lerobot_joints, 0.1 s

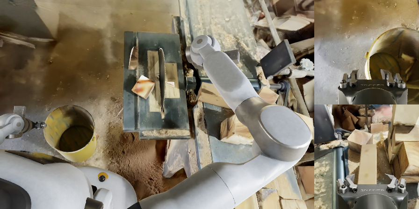R joints -151 -50 95 76 154 32 87, 593 -457 144, 14 -63 -76, -99 -14 -6, 78. L joints 91 -57 -21 -81 -60 32 -23, 268 402 -306, 29 8 -95, 32 -95 2, 56. Camera 76 -183 884, 42 0 -91, 29 -95 13
{"right_j1.pos": -150.7, "right_j2.pos": -49.8, "right_j3.pos": 94.8, "right_j4.pos": 76.1, "right_j5.pos": 153.7, "right_j6.pos": 31.9, "right_j7.pos": 86.6, "right_grip.pos": 76, "left_j1.pos": 91.5, "left_j2.pos": -56.8, "left_j3.pos": -21.1, "left_j4.pos": -80.6, "left_j5.pos": -60.3, "left_j6.pos": 31.9, "left_j7.pos": -22.6, "left_grip.pos": 55}

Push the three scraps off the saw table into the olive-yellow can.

{"right_j1.pos": -151.4, "right_j2.pos": -51.1, "right_j3.pos": 95.1, "right_j4.pos": 73.8, "right_j5.pos": 154.4, "right_j6.pos": 32.0, "right_j7.pos": 87.1, "right_grip.pos": 76, "left_j1.pos": 88.8, "left_j2.pos": -54.4, "left_j3.pos": -16.1, "left_j4.pos": -77.8, "left_j5.pos": -64.7, "left_j6.pos": 29.6, "left_j7.pos": -23.8, "left_grip.pos": 55}
